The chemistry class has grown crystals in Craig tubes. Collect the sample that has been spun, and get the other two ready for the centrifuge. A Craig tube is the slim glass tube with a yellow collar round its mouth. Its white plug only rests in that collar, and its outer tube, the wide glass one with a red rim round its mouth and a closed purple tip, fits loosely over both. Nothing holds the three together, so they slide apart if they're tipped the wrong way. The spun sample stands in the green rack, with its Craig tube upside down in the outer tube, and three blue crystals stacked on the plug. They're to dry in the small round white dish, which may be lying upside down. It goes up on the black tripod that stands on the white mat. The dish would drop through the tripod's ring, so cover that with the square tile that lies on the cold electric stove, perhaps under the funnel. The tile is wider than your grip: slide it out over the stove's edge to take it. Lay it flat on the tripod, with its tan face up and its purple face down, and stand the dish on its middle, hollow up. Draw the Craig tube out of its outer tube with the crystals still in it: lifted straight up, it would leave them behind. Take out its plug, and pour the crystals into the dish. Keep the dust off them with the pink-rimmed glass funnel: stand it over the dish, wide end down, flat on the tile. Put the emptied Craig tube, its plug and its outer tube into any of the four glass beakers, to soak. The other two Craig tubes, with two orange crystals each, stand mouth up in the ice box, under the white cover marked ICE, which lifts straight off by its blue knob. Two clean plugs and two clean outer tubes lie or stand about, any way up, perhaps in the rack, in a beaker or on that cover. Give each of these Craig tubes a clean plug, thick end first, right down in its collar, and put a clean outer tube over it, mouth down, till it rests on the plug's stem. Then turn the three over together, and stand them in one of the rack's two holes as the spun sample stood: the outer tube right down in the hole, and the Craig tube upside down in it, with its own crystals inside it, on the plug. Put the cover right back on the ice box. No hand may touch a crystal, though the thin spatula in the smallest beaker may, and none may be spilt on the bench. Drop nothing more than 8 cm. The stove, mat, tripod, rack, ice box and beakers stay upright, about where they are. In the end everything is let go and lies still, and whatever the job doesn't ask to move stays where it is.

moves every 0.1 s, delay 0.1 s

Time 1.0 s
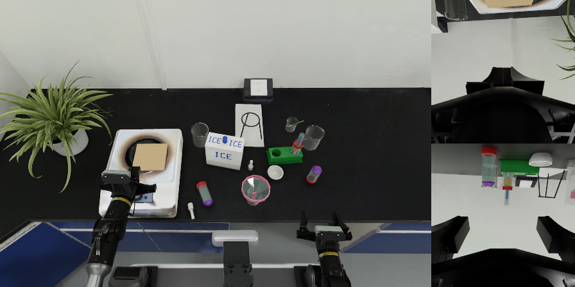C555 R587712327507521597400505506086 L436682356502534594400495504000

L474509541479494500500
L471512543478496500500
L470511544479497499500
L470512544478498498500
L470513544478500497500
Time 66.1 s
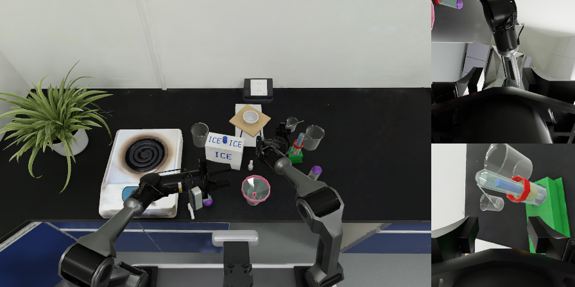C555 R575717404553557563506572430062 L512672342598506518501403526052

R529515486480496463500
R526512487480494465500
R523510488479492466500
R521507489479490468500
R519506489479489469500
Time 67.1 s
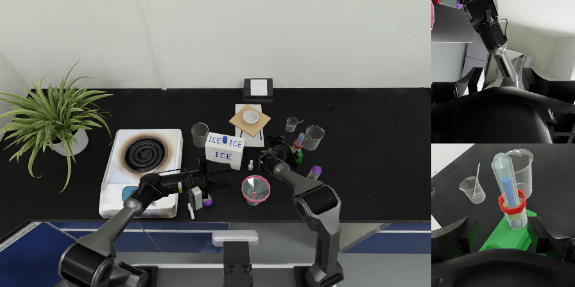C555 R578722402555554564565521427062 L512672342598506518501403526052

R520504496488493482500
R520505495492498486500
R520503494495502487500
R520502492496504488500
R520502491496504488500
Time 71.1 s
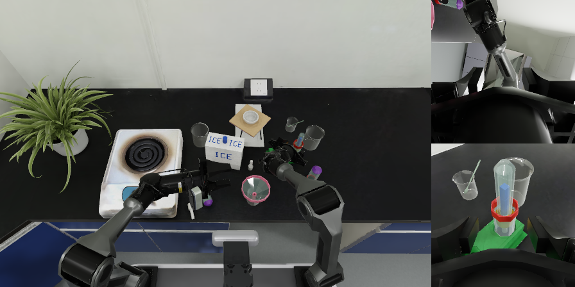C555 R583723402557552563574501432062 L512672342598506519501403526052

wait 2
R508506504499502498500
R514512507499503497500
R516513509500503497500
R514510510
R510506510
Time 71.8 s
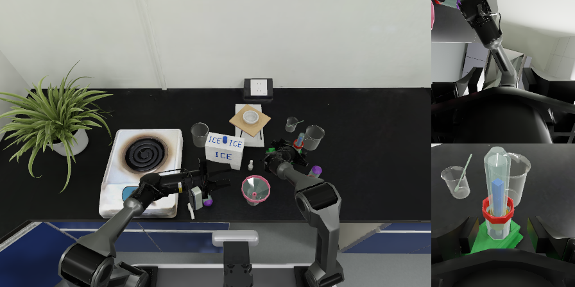C555 R587727403560552560572497431062 L512672342598506519501403526052

R507504510
R505503509
R502500507
R501500507
R502500507
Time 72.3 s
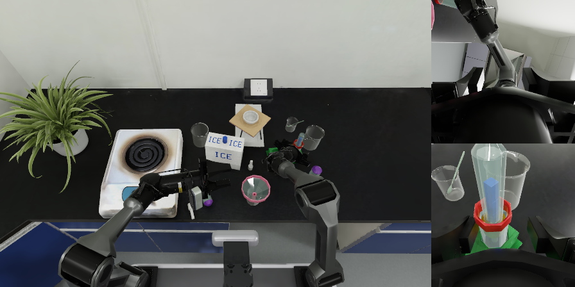C555 R590731405561552560571496430062 L512672342598506519501403526052

R503501508502501501500
R503501508
R501499506
R500497504
R499496503
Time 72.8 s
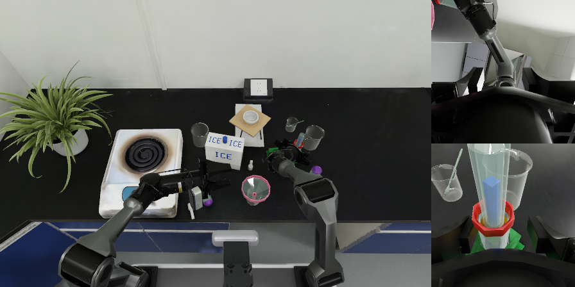C555 R591732406562552559571496430062 L512672342598506519501403526052

R499495503
R499495503502500501460
R499495503502500501460
R500496501502500501460
R503496500502501500462
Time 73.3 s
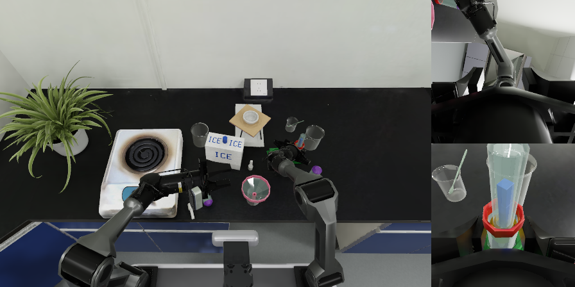C555 R590732407561552561572497431039 L512672342598506519501403526052

R503497500502501500462
R503496500501501500462
R502497499
R502496499
R502496499
R502497499
R502497499
R502496499
R502497499
R502497499
R502496499
R502497499
R502497499
R502496499
R502496499
R502497499
R502497499
R502497499
R502497499
R502496499
R502497499
R502497499
R502497499
R502497499
R502497499
R502497499
R502497499
R502485500501501499490
R502473501502500499490
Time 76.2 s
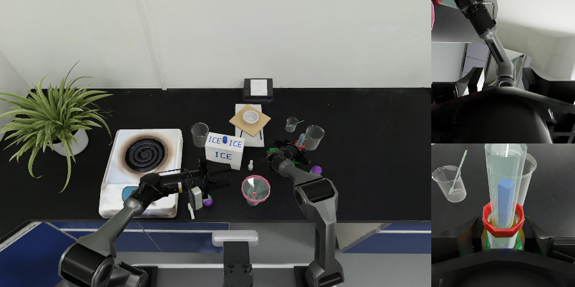C555 R591732407561552561572497430039 L512672342598506519501403526052

R501458502
R500445504503499499490
R496452503506503507490
R492463502509506515490
R486478500512509521490
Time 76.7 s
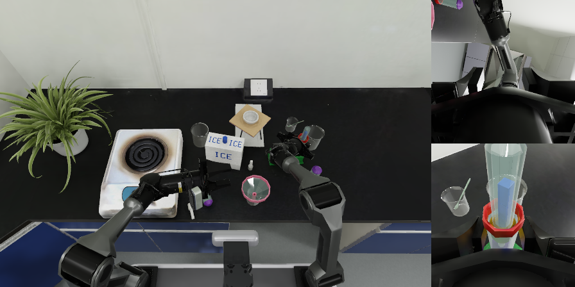C555 R591719407561552560570501428039 L512672342598506519501403526052

R482484500513510524490
R479487499514511526490
R475486499514511527490
R472487499514512527490
R470487499514512527490
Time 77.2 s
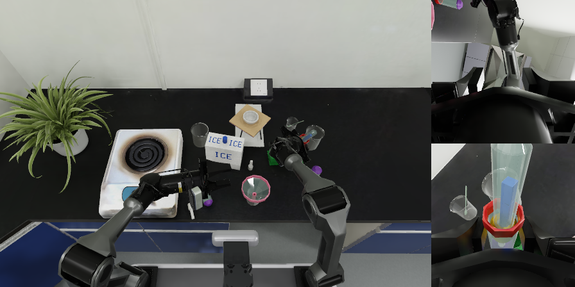C555 R588716403556561555549529418039 L512672342598506519501403526052

R469488499514513527490
R468489499513513528490
R467489499513513528490
R467489499513513528490
R466489499512514529490
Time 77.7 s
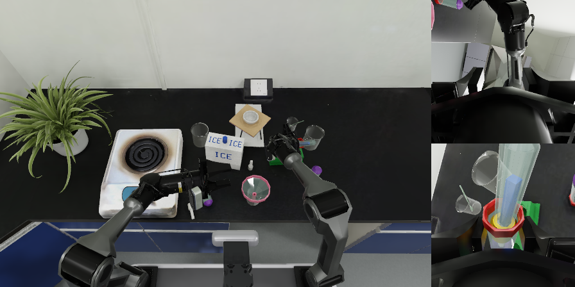C555 R580714398548573549511551415039 L512672342598506519501403526052

R465489499512514529490
R464489499511515529490
R463489499511515529490
R462489500510515530490
R461489500510516530490
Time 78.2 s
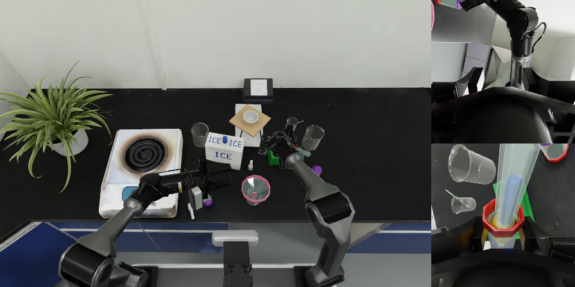C555 R573713393538582543474554420039 L512672342598506519501403526052

R461489500510516530490
R460489500509516531490
R460488500508516531490
R459488500508517532490
R459487501507518532490
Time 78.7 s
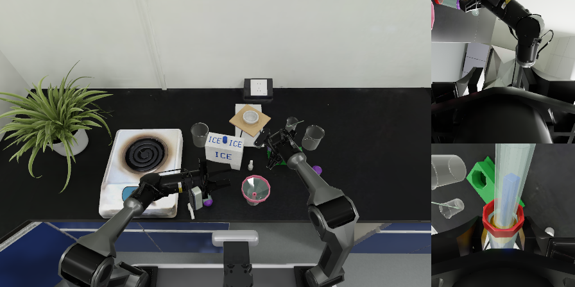C555 R564712387522590537438542434039 L512672342598506519501403526052

R459486502506518532490
R459485501505518532490
R459483502505519533490
R458481503505520533490
R458481503504520533490
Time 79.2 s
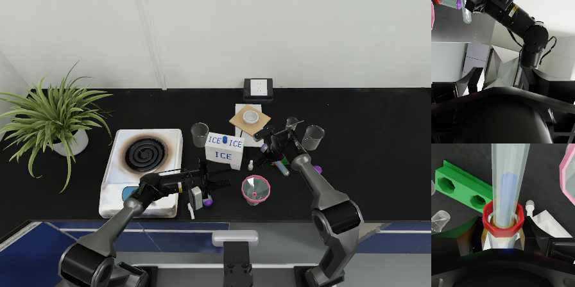C555 R554710381502594533412517455038 L512672342598506519501403526052

R457480502502520533490
R456478502501520534490
R457475500500519533490
R457473498499519533490
R456468497499519533490
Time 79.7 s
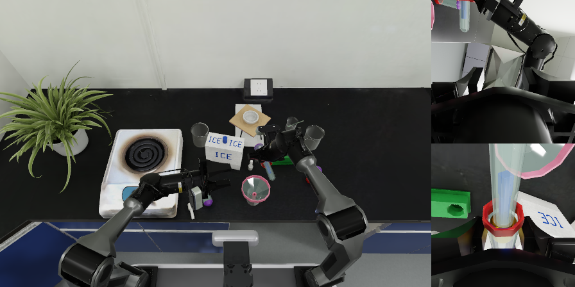C555 R544705376481593530403486481038 L512672342598506519501403526052

R455465497499519533490
R453460497499518533490
R451456496499517534490
R450454494499516534490
R451453494500516534490
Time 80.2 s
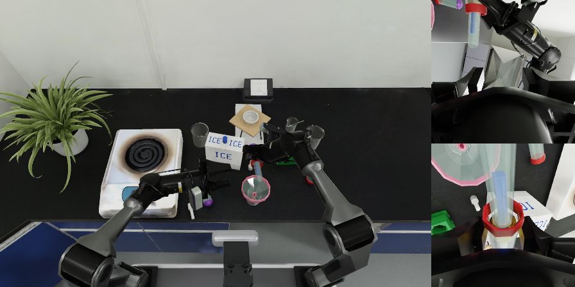C555 R532693369459586530411455508038 L512672342598506519501403526052

R456457492500515532490
R461460492500515531490
R468468500502511524490
R474475509504508519490
R478480515505506515490
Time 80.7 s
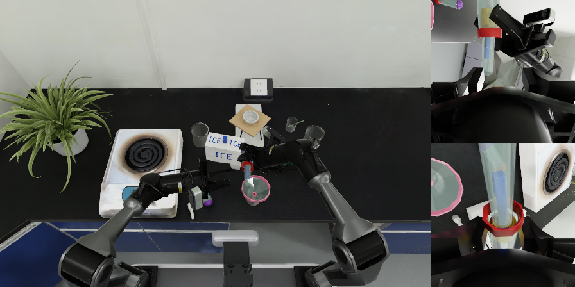C555 R526685361447579532423440521038 L512672342598506519501403526052

R479482517505505514490
R479482517505505514490
R479482517505504514490
R479482517505504514490
R479482517506504513490
R480482517506504513490
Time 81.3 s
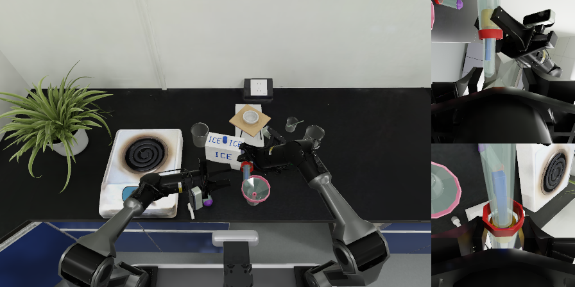C555 R525685360446578531424439522038 L512672342598506519501403526052

R480483517506504513490
R480483518506504513490
R480482518506504513490
R480482518506505513490
R480482518506504513490
R480482518506504513490
R480482518506504513490
R480482518506504513490
R480482518506504513490
R482483516506504512490
R486486514505504509490
R490489512504503507490
